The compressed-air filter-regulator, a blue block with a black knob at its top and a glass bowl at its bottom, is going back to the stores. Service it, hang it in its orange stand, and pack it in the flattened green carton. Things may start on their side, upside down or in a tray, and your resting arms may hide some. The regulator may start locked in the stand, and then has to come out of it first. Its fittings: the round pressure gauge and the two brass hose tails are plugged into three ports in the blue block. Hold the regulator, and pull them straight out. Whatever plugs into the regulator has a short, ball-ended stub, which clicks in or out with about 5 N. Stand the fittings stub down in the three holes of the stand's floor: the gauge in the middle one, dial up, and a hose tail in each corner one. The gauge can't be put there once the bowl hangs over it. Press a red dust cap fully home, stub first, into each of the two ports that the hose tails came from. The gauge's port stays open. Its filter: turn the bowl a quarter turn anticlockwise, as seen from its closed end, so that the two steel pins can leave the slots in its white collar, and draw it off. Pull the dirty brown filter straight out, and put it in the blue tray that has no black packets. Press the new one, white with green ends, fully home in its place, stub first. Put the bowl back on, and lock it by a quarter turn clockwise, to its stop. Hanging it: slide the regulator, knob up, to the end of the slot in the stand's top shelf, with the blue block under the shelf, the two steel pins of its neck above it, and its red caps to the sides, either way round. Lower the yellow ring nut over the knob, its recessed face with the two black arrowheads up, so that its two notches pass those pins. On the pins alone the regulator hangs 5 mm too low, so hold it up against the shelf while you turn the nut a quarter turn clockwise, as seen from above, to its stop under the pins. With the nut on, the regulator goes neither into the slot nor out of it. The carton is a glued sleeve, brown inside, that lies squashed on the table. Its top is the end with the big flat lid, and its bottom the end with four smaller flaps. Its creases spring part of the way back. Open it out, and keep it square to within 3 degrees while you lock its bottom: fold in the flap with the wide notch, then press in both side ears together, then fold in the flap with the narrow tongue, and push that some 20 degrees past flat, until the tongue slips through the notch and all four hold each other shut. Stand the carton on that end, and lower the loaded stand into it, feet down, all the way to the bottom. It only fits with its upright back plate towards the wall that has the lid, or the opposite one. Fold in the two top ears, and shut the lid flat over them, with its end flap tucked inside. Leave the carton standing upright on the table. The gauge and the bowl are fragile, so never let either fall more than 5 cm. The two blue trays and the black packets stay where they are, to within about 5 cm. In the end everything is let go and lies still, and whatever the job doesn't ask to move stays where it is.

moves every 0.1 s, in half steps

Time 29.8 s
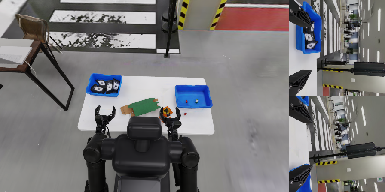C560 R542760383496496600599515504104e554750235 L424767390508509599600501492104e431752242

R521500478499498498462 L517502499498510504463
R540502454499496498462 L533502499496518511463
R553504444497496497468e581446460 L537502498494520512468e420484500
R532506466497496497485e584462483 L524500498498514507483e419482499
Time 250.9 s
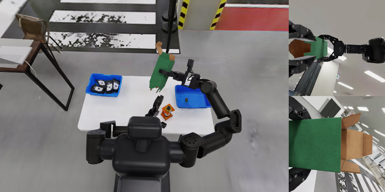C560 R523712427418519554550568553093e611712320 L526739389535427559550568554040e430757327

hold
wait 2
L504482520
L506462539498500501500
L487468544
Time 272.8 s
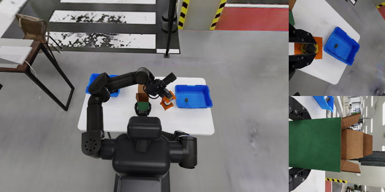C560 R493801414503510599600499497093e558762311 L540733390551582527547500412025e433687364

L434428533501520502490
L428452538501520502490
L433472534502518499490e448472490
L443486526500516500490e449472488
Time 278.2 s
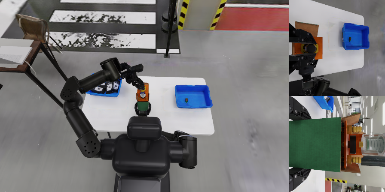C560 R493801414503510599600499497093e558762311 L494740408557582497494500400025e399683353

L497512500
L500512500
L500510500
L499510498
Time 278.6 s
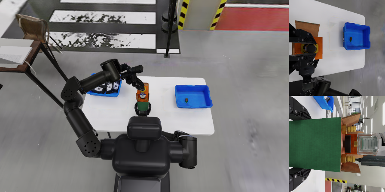C560 R493801414503510599600499497093e558762311 L494742409557582497495500400025e399684353

L500512500
L499510498
L499504498
hold
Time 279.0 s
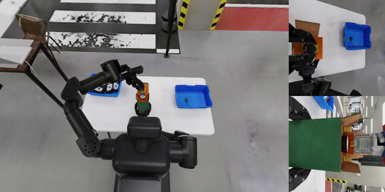C560 R493801414503510599600499497093e558762311 L494744408557582497494500400025e399686353

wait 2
L500526500
L500550500
L497568497
L499566498
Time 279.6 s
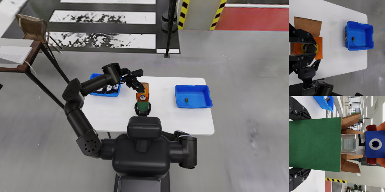C560 R493801414503510599600499497093e558762311 L494753409557582497494500400025e398690353

L500564497
L499564498
L500562497
L500560497
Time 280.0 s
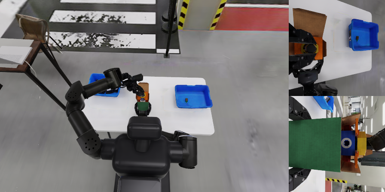C560 R493801414503510599600499497093e558762311 L494766409557582497495500400025e398695354

L502544496
L502530496
L504520499
L503522500
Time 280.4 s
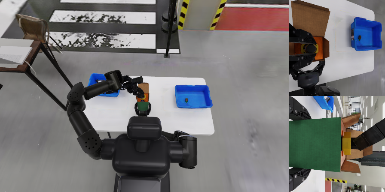C560 R493801414503510599600499497093e558762311 L494772409557582497495500400025e399699354

L502530499
L500536497
L502534496
L503518497
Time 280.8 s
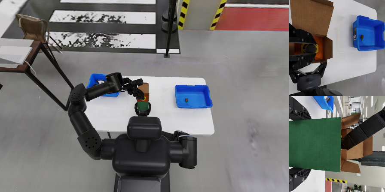C560 R493801414503510599600499497093e558762311 L494778408557582497495500400025e400701354

L502514499
L503516500
L503518497
L502516496
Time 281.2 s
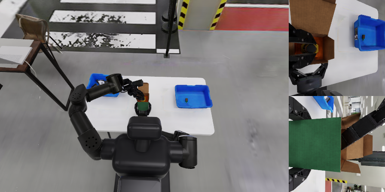C560 R493801414503510599600499497093e558762311 L494781408557582497495500400025e400703354

L502512499
L502514499
L502514499
L503510497
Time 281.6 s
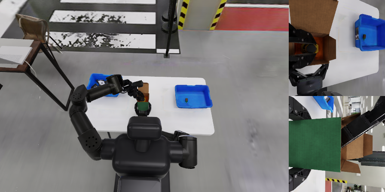C560 R493801414503510599600499497093e558762311 L494783409557582497495500400025e400704354

L502504499
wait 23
L500500500500500500514
L500500500500500500508
L500500500500500500506
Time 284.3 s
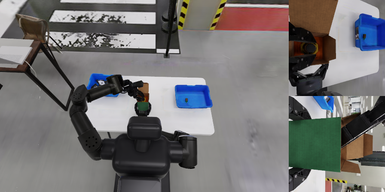C560 R493801414503510599600499497093e558762311 L494783408557582497494500400031e400704354

hold
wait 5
L486472501
L471444503
L478416508
